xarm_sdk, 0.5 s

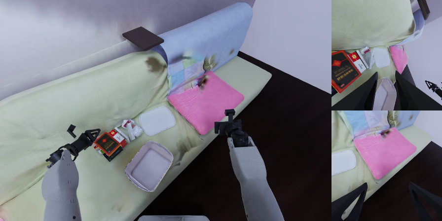R 605 -276 348, 80 -6 -60, 1 -99 13, 89. L 548 434 336, 83 -41 -38, 5 -63 78, 37. Base. Camera 160 60 1066, 59 0 -80, 0 -100 1
right.set_servo_cartesian([604.8, -275.6, 348.3, 168.2, -52.4, 10.2])
right.set_gripper_position(842)
left.set_servo_cartesian([548.3, 433.5, 336.3, 116.0, -30.1, 50.1])
left.set_gripper_position(354)
base.move(0.0, 0.0, 0.0)

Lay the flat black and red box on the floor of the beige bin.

left.set_servo_cartesian([532.4, 488.0, 331.3, 97.3, -8.4, 58.7])
left.set_gripper_position(357)
